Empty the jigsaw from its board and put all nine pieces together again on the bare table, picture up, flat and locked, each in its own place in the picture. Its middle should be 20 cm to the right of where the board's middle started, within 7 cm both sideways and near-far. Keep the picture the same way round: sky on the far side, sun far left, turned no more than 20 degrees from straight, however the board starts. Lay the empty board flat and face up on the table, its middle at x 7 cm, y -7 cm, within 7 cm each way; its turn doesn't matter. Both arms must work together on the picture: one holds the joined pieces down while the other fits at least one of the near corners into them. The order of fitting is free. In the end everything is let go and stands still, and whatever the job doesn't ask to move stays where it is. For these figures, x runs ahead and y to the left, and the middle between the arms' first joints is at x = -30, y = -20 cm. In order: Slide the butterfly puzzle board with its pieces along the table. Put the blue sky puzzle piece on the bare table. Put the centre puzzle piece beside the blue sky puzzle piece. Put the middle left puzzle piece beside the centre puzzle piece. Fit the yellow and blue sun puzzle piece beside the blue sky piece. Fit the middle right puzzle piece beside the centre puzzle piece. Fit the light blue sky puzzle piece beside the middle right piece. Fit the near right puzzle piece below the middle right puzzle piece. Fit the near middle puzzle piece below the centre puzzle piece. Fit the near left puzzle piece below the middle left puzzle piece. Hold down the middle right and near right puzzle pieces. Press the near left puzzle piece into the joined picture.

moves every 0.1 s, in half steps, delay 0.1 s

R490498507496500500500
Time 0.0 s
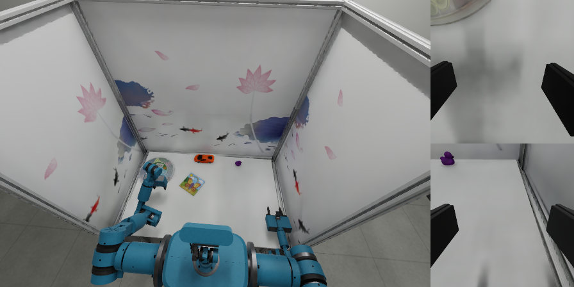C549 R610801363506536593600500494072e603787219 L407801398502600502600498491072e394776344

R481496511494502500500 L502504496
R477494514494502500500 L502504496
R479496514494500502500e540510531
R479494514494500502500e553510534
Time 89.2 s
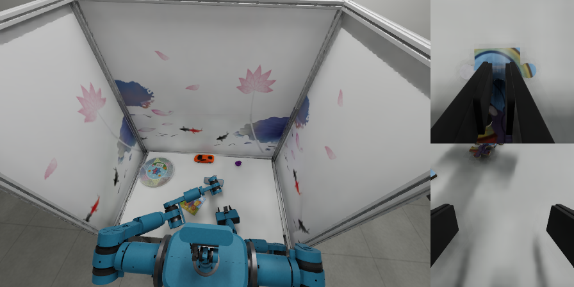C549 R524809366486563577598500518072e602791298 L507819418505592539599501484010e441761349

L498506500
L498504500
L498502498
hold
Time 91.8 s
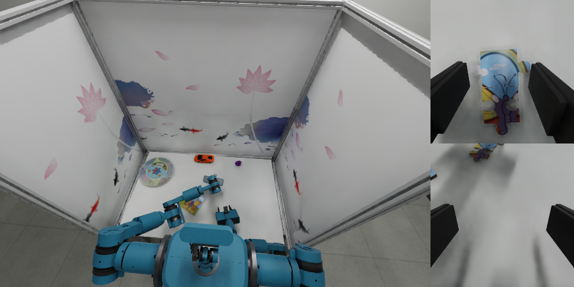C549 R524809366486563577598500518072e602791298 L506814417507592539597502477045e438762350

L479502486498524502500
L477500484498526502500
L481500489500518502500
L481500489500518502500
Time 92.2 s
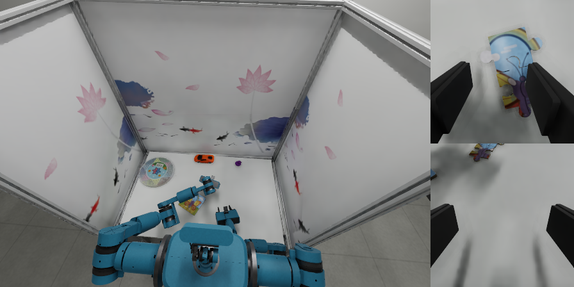C549 R524809366486563577598500518072e602791298 L502814414512592537592504461045e430765350

L479498486498524502500
L483500487498520502500
L483498489500520500500e477516492
L479496488498526502500e473516492
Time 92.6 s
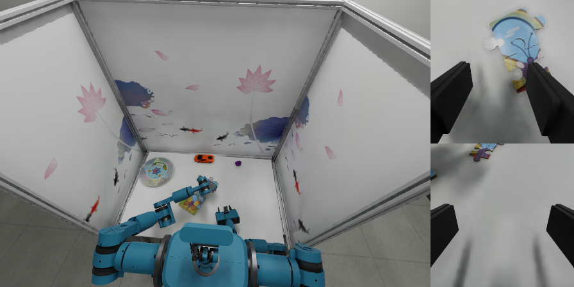C549 R524809366486563577598500518072e602791298 L498813411517593533583504445045e423767351

L483498489498518502500
L485498489500518500500
L481500483498526502500
L483500489498518502500
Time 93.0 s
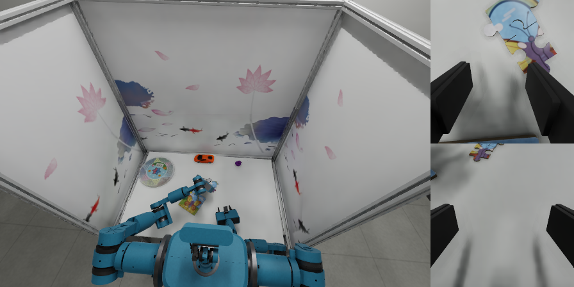C549 R524809366486563577598500518072e602791298 L494813408522593528571505430045e418770350

L483500491500518502500e487512491
L481500485500526502500e483516487
L485502487498518500500
L483500487498518500500
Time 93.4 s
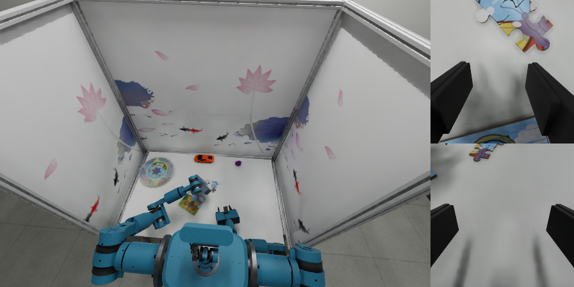C549 R524809366486563577598500518072e602791298 L491813405525594524559505419045e413771350

L479500484498524502500
L481502489500518502500
L481500489500520502500e491510491
L479500486498526502500e489510491
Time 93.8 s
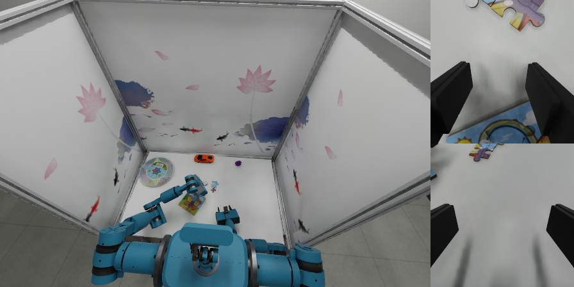C549 R524809366486563577598500518072e602791298 L486813402527594519543506410045e408771350

L485502487498518500500
L483500489498518502500
L481500485498524502500
L483500489500518502500e490506495
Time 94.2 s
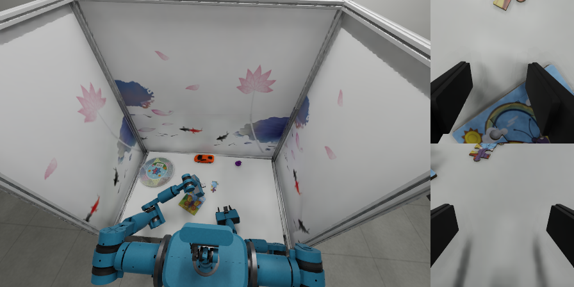C549 R524809366486563577598500518072e602791298 L483813399529595513530505405044e405772350

L481500487500518502500e491506493
L481500481498524500500
L483502489498520502500
L483502489498520502500
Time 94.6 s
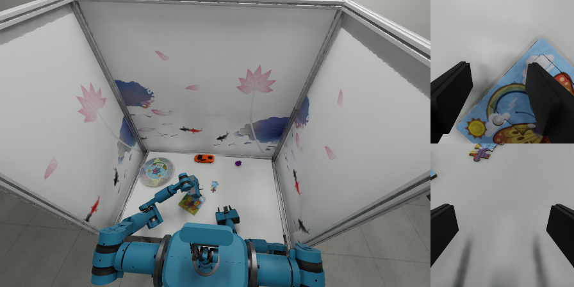C549 R524809366486563577598500518072e602791298 L480812396529595509514504401044e401771350

L479500486500524502500
L481500489500518502500e490502497
L483502487498520502500e494502496
L481502483498524502500
